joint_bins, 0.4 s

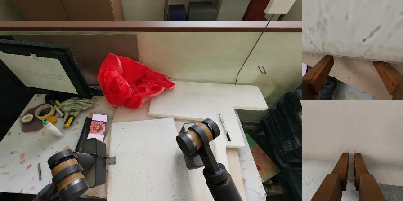R joints 142 -126 61 87 -20 -117 -67, 466 -123 36, 10 6 -99, -99 -13 -11, 6. L joints -117 -97 155 -129 17 125 28, 422 196 41, 21 -5 -98, -97 -15 -20, 48. Base. Camera 271 -1 646, 61 3 -79, 1 -100 -3

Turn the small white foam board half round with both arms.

130 127 128 129 128 124 128 15 127 127 129 126 128 132 128 170 128 128 128
